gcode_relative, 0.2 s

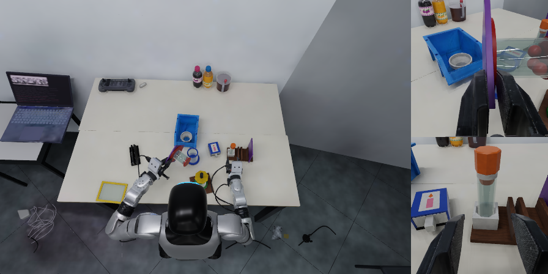R 346 -200 69, 98 2 -22, 2 -100 -1, 45. L 304 108 158, 78 -60 -18, -61 -79 0, 9. Camera -102 -35 1129, 48 -2 -88, 0 -100 2

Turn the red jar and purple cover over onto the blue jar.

T1 G91 G1 X0.0 Y0.0 Z0.0 A0.0 B0.0 C0.0 S45.6
T2 G91 G1 X3.9 Y-4.1 Z0.3 A-6.3 B5.0 C-0.9 S0.0
